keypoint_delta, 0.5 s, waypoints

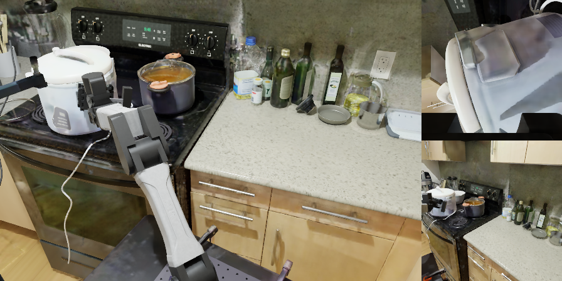R -419 487 969, -41 15 90, -18 96 -24, 22. Camera 1189, 0 58 82, 100 0 0

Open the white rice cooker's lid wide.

R496488519499501499500493502
